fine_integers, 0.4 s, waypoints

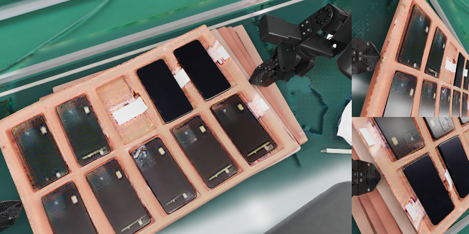R 422 -296 104, 19 39 -90, 89 -45 -1, 0. L 388 312 98, 30 -68 -67, -92 -40 0, 0. Camera 152 56 839, 34 -17 -93, -45 -89 0
42165,-29606,10398,-24269,-14880,-5570,0,38832,31162,9839,21141,-13855,9345,0

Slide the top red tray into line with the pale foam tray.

41882,-30213,11393,-24019,-14611,-5850,0,41020,26969,11266,20253,-14306,9468,0
